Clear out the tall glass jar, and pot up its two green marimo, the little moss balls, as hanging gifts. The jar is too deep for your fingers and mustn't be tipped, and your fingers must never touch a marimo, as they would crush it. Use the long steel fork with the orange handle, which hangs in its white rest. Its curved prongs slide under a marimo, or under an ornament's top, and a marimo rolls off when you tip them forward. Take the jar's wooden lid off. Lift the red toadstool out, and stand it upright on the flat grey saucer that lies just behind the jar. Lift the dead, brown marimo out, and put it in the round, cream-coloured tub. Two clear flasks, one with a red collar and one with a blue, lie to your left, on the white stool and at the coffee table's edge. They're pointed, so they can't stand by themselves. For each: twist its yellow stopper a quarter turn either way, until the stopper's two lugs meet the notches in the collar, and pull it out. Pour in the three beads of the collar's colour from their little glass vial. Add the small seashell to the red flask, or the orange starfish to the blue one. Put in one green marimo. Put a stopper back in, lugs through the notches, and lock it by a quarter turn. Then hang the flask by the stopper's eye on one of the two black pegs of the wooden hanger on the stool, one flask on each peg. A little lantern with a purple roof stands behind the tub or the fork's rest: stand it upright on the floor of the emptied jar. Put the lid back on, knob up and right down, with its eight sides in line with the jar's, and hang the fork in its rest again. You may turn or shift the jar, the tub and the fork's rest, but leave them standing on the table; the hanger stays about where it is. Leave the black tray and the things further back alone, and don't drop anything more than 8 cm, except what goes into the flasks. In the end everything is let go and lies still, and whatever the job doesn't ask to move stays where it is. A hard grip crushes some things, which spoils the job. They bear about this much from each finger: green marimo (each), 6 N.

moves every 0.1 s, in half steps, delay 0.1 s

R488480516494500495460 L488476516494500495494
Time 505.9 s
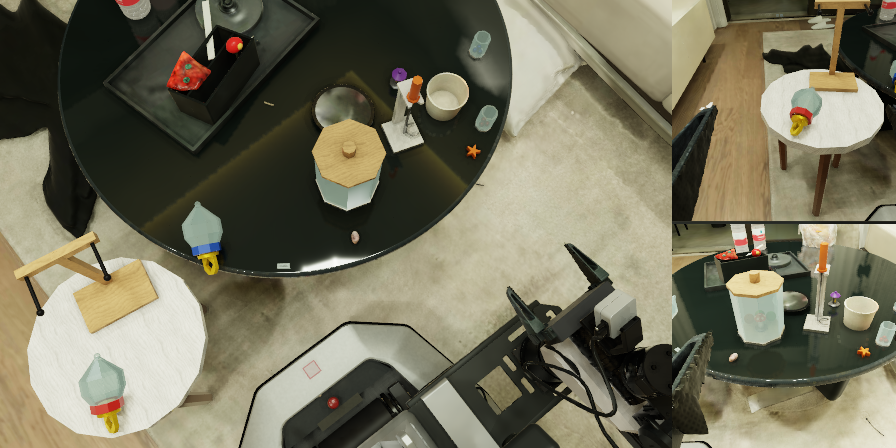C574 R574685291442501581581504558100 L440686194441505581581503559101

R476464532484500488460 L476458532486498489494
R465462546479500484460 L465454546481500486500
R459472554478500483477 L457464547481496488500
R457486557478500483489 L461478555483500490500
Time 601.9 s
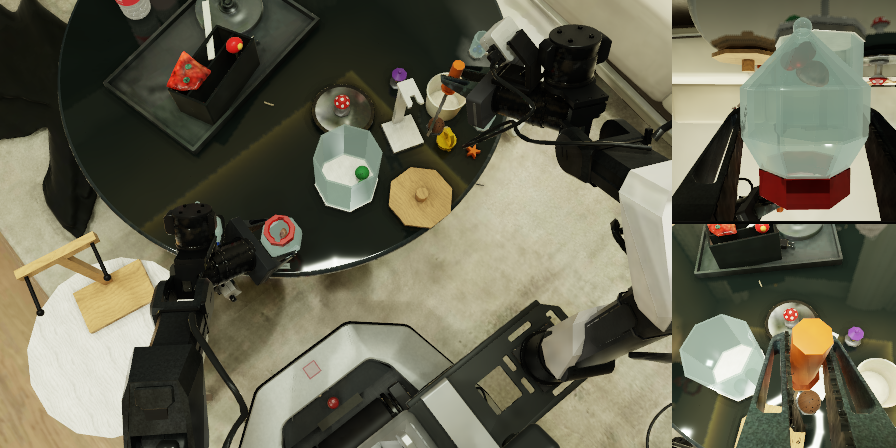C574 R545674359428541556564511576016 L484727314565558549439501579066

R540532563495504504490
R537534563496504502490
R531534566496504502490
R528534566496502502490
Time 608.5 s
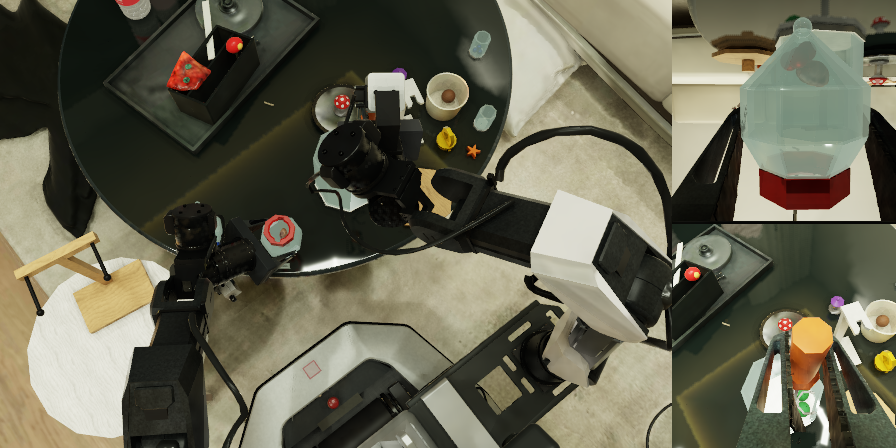C574 R515669345493542590600506504016 L484727314565558549439501579066

R436548505503508490490
R466570505500506493490
R484578501
R498582499
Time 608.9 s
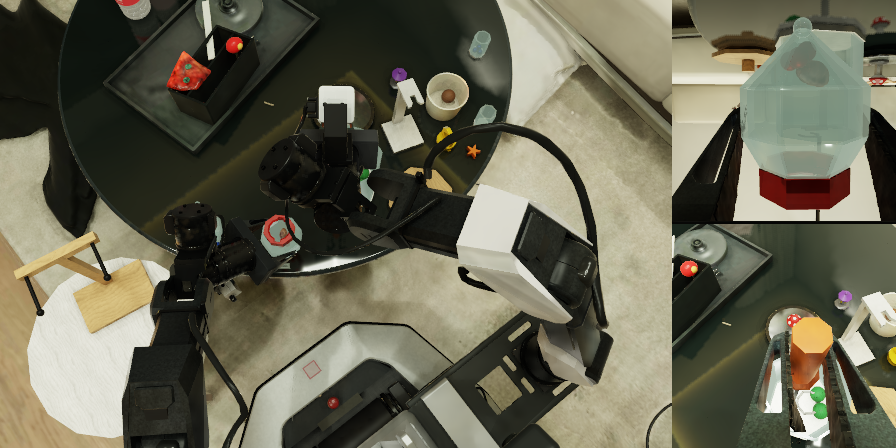C574 R506676346500541591600501499016 L484727314565558549439501579066

R502580497
R502582497
R502578497
R502554497
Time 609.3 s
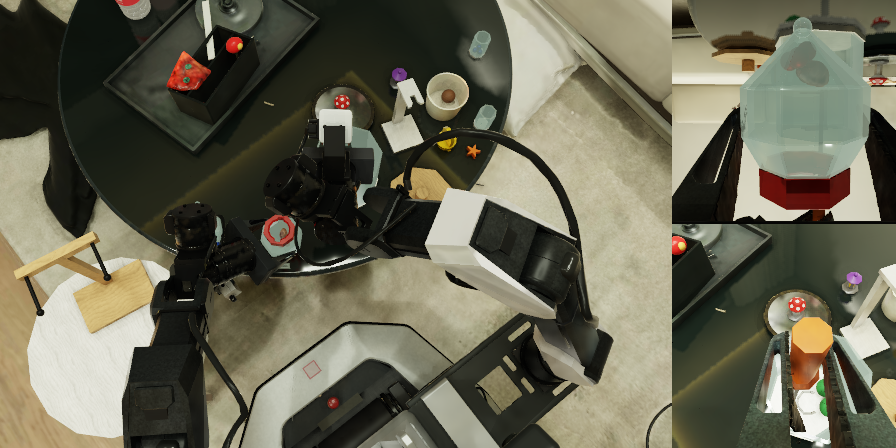C574 R505692346500541591600502499016 L484727314565558549439501579066

R501544498
R500538497
R501538498
R502536497
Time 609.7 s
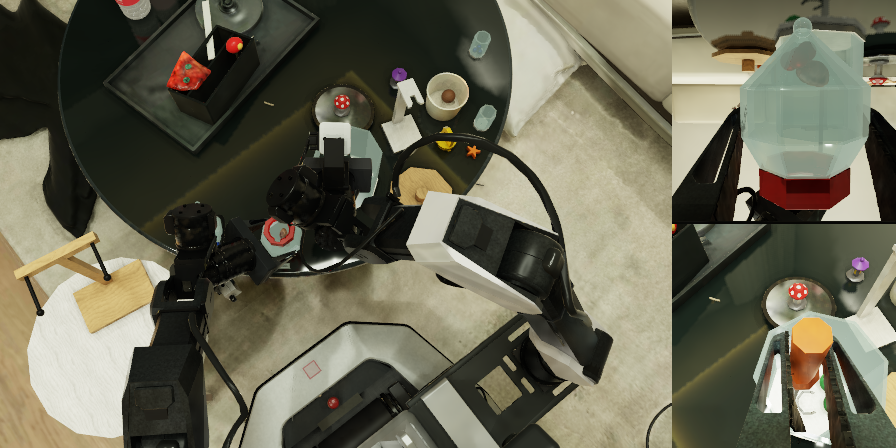C574 R505700346501541591600502499016 L484727314565558549439501579066

R501520498
R507516498
R508512499
R511514498
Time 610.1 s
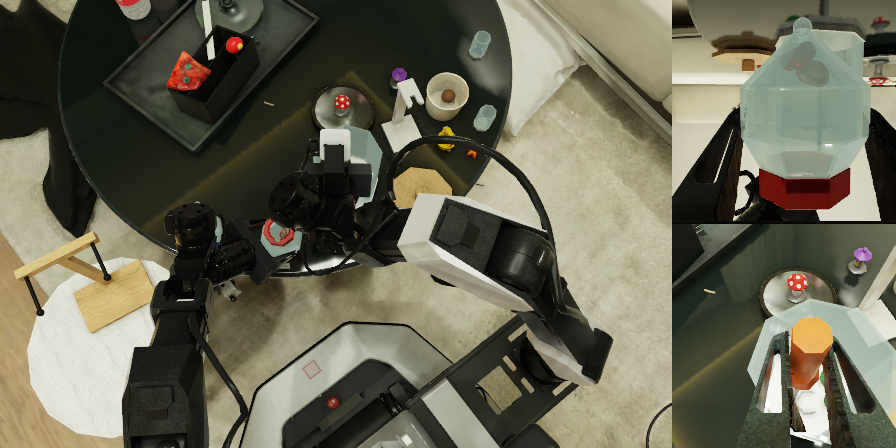C574 R506705345501542591600501499016 L484727314565558549439501579066

R510512497
R514510498
R516510499
R513504500
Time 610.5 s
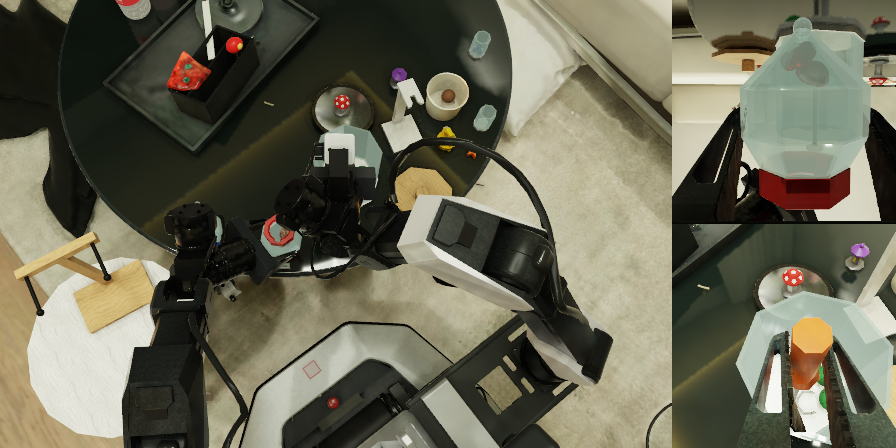C574 R507707345501541591600501499016 L484727314565558549439501579066

R507500500
hold
hold
hold
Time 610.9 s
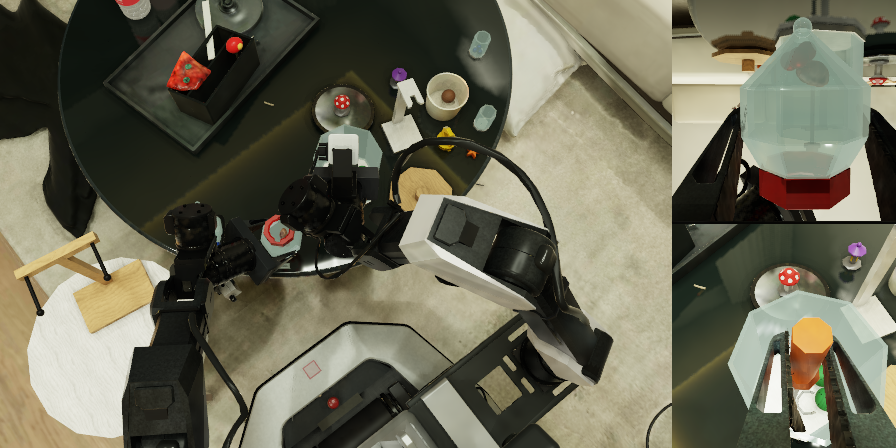C574 R509707345501541591600501499016 L484727314565558549439501579066

R506500499
R509502502
R513502502
R515502504
R517502500
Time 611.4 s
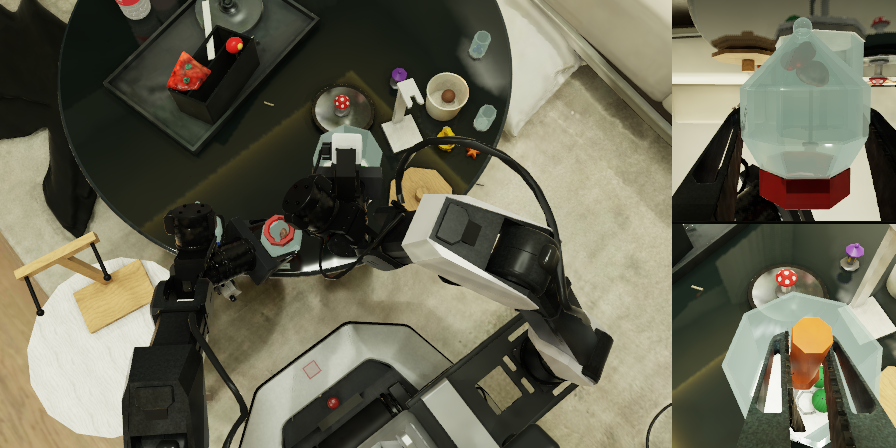C574 R510707346501541591600501499016 L484727314565558549439501579066

R517502500
R516500499
R511500498
R508502499
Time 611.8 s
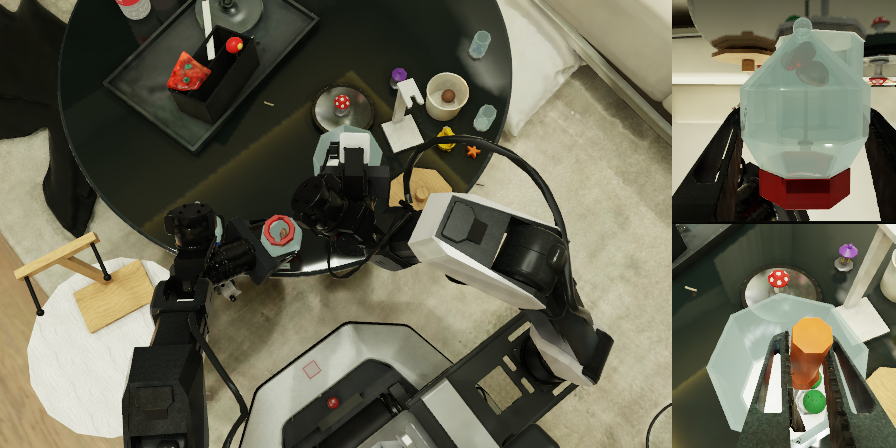C574 R512707346501541591600501499016 L484727314565558549439501579066

R504502501
hold
hold
hold
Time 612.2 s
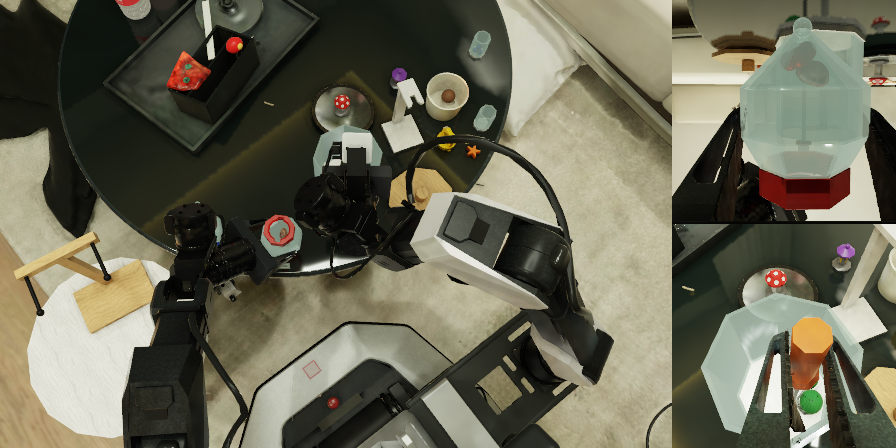C574 R513707346501541591600501499016 L484727314565558549439501579066

hold
R501498498
R500494500
R499486502
R496478502
R492468501
R489462502
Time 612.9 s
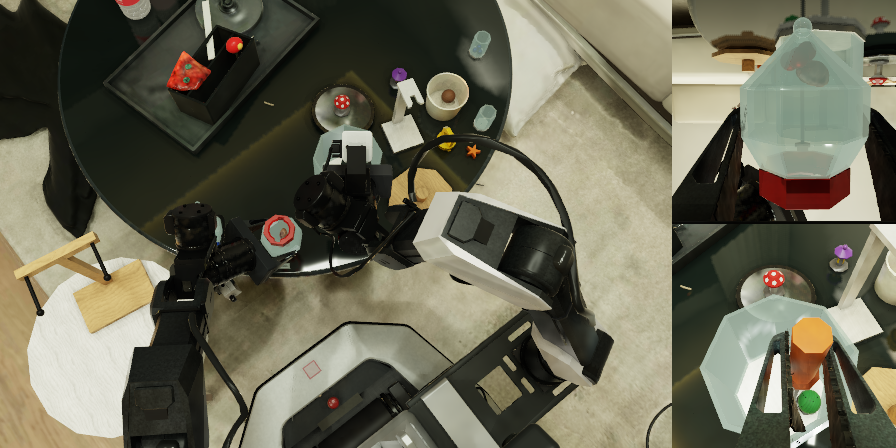C574 R514706346501542591600499499016 L484727314565558549439501579066

R484448505
R478438509
R473416512504498505490
R472404514504498505490
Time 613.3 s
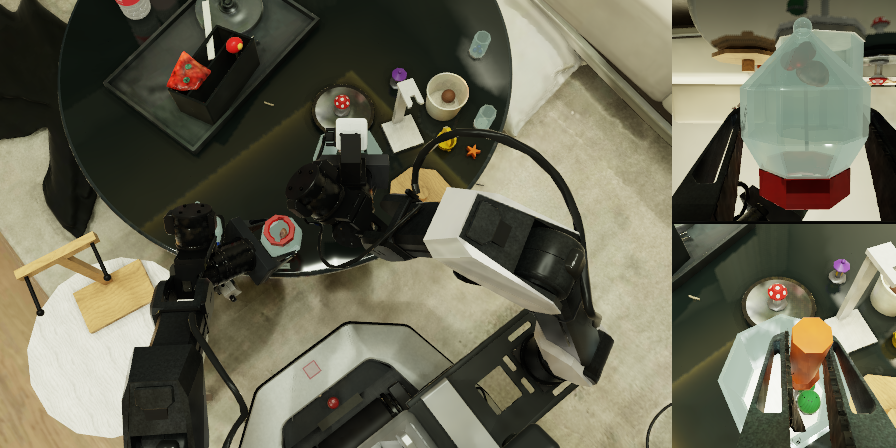C574 R512699347502543590600498499016 L484727314565558549439501579066

R480384510504500505490
R489372504
R484390491502488507490
R477414480500478510490
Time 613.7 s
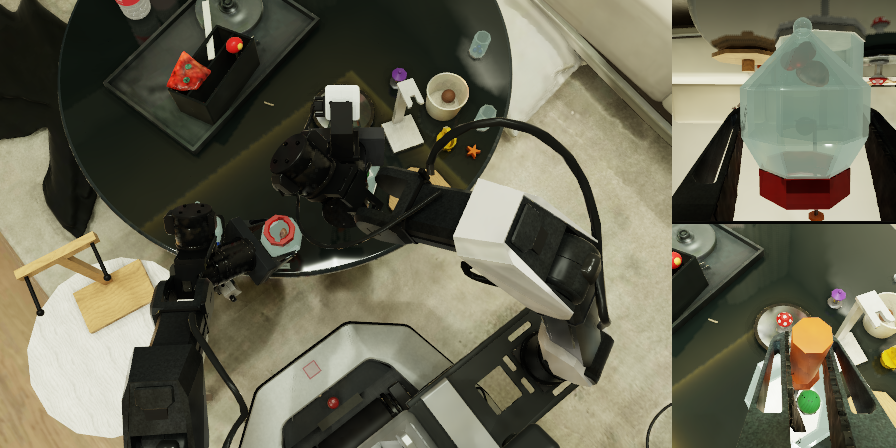C574 R508678348500542591600498501016 L484727314565558549439501579066

R473454469498468509490
R471476463500464507490
R471488458500462507490
R471490458497462508490
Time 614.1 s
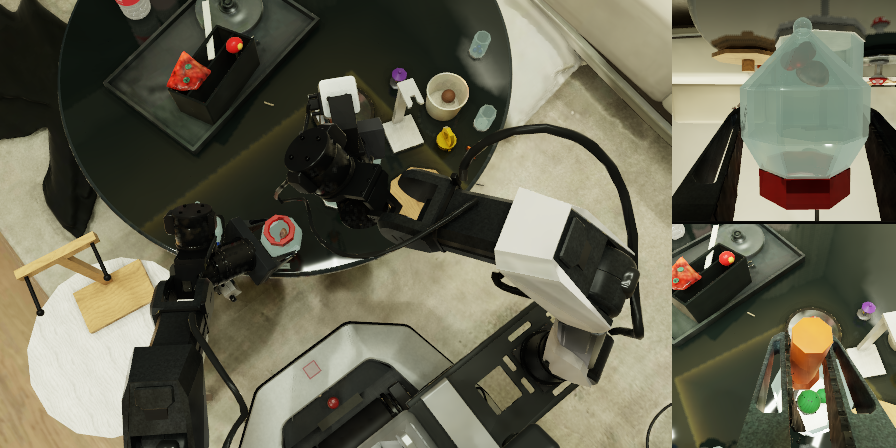C574 R504671344482543588598502519016 L484727314565558549439501579066

R472488461497462508490
R473488462500462507490
R473488462500462507490
R473490462497462508490
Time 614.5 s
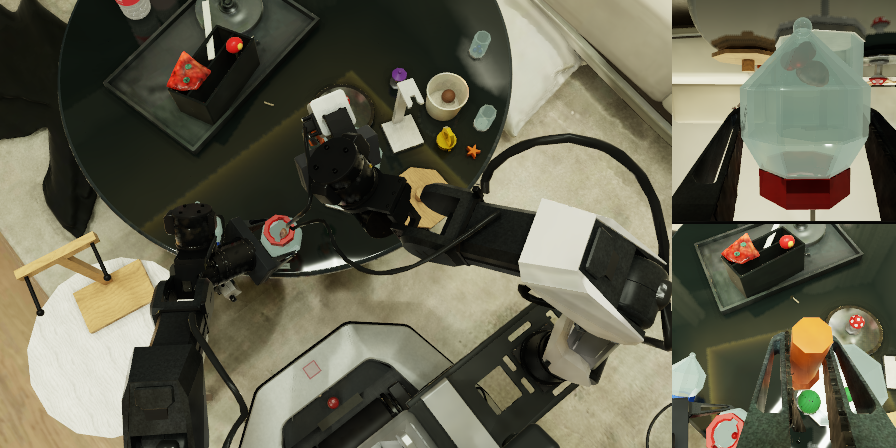C574 R498670336457544579589506546016 L484727314565558549439501579066

R473490462497462508490
R474490465498464506490
R474490465498464506490
R474490465498464506490
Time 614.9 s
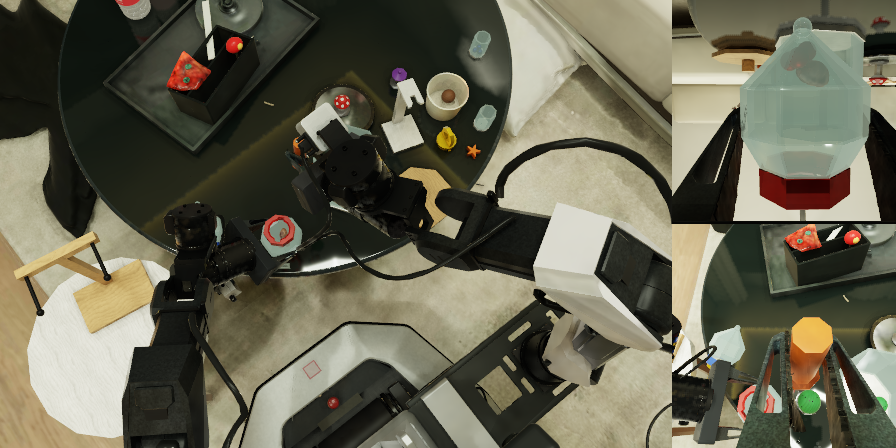C574 R491670327433544559570511571016 L484727314565558549439501579066

R474490465498464506490
R473490467498464506490
R473492467498464506490
R471492468496464505490
